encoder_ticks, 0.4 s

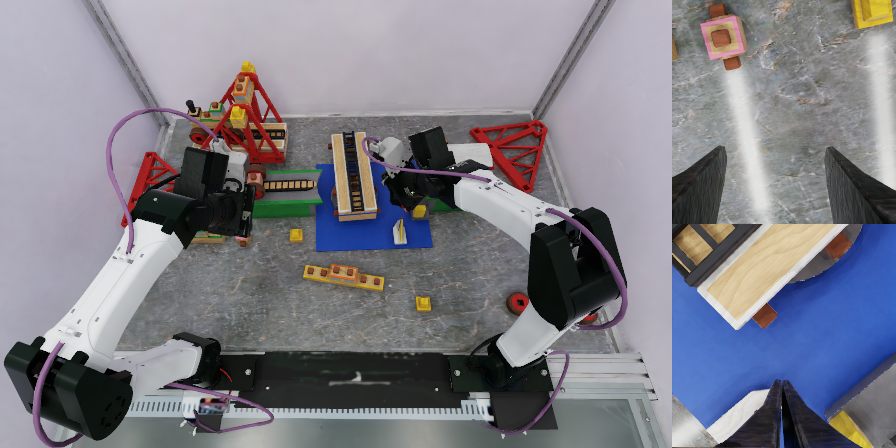R joints 23 98 68 -21 -16 -20, 373 -101 107, 43 51 -75, 77 -64 1, 0. L joints -17 67 62 -50 -4 -5, 269 233 182, 57 -10 -82, -18 -98 -1, 47. Camera -110 4 850, 49 3 -87, 1 -100 -3
2314,3166,2823,1805,1862,1815,0,1859,2809,2757,1479,2004,1989,47

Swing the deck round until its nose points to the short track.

2316,3188,2813,1874,1845,1828,0,1859,2809,2757,1479,2004,1989,48
